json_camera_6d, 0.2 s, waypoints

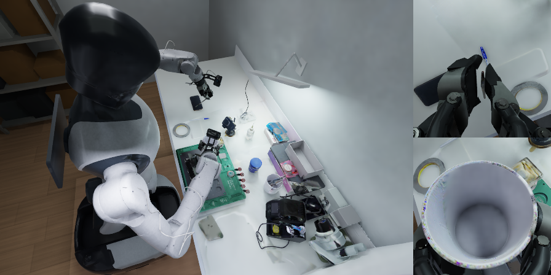R 13 37 1129, 2 -41 91, 94 33 13, 94. L 11 -243 1249, 41 59 70, -20 80 -56, 3. Camera 1085, 1 -58 -82
{"right": {"position": [0.013, 0.037, 1.129], "rotation": [0.352, -0.853, -0.386, 0.936, 0.328, 0.129], "gripper": 0.094}, "left": {"position": [0.011, -0.243, 1.249], "rotation": [0.889, -0.088, -0.449, -0.203, 0.803, -0.560], "gripper": 0.003}}

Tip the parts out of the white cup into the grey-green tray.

{"right": {"position": [0.005, 0.013, 1.150], "rotation": [0.273, -0.868, -0.414, 0.962, 0.245, 0.121], "gripper": 0.053}, "left": {"position": [0.011, -0.243, 1.249], "rotation": [0.889, -0.087, -0.449, -0.204, 0.803, -0.560], "gripper": 0.000}}
